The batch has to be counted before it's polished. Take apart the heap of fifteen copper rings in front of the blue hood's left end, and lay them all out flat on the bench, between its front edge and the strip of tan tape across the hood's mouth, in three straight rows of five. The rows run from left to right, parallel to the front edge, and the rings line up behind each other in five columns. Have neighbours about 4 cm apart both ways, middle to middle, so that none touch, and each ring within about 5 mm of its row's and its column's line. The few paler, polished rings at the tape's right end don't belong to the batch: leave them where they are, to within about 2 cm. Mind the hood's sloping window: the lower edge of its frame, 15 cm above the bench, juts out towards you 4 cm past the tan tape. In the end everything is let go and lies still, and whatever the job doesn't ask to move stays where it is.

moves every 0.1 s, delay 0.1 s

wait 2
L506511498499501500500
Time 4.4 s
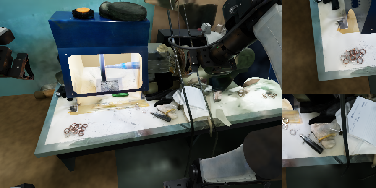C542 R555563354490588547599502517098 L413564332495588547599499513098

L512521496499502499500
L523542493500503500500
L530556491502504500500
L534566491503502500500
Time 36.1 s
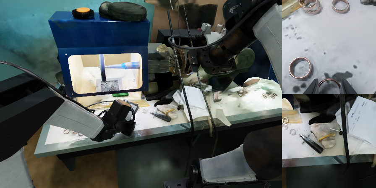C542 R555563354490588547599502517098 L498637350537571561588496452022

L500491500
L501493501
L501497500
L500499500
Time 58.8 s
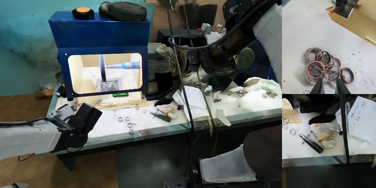C542 R555563354490588547599502517098 L439627335461567563571479567013

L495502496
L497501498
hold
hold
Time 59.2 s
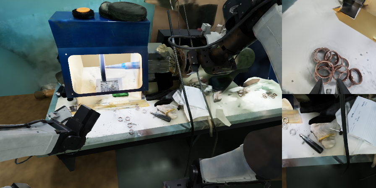C542 R555563354490588547599502517098 L438628334459567562571480568013

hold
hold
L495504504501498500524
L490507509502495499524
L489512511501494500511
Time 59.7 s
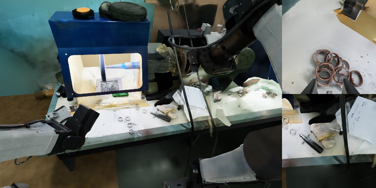C542 R555563354490588547599502517098 L437628335459566563569478569031

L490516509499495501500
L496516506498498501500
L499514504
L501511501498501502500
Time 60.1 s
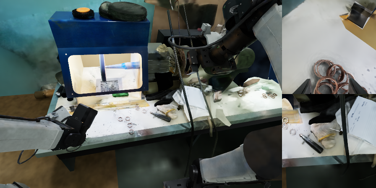C542 R555563354490588547599502517098 L434632338455566561565477573037

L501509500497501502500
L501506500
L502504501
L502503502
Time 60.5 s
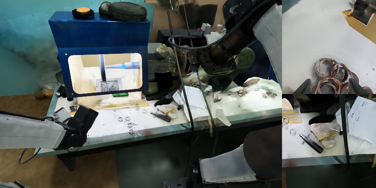C542 R555563354490588547599502517098 L434634338455566560565478573037

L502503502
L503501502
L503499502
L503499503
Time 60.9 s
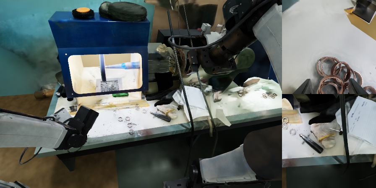C542 R555563354490588547599502517098 L434635337454567559565480573037

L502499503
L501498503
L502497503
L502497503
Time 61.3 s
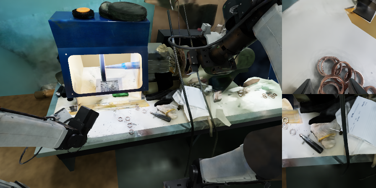C542 R555563354490588547599502517098 L433635337454567559565481573037

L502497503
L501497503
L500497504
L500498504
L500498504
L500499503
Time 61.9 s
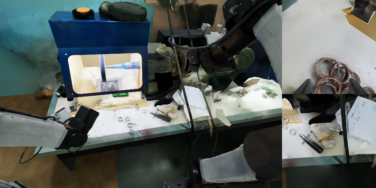C542 R555563354490588547599502517098 L434635338454566559566480573037

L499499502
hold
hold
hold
